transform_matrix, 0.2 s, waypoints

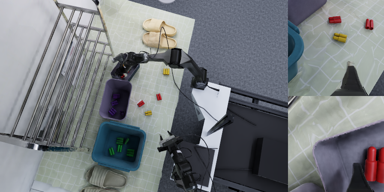R 509 -223 41, 31 12 -94, -56 -78 -28, 42. L 146 112 178, 50 -64 -58, -77 -64 5, 43. Camera 239 219 1309, 6 -25 -97, -97 -26 0
right matrix: 0.768 -0.562 0.307 0.509 -0.616 -0.778 0.118 -0.223 0.173 -0.280 -0.944 0.041; gripper: 0.042
left matrix: 0.403 -0.766 0.500 0.146 -0.422 -0.641 -0.642 0.112 0.812 0.048 -0.582 0.178; gripper: 0.043

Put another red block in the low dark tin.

right matrix: 0.737 -0.611 0.288 0.478 -0.662 -0.738 0.128 -0.220 0.134 -0.285 -0.949 0.089; gripper: 0.043
